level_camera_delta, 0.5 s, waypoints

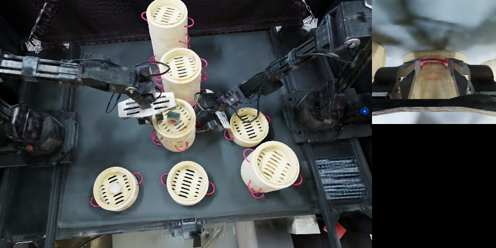R 22 750 297, -74 62 -28, 35 0 -94, 41. L -105 637 261, 8 100 0, -98 7 -18, 12. Camera 778, -2 93 37, 100 2 0

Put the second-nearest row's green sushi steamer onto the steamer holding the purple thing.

R500500500500500500459 L500501500500500501520
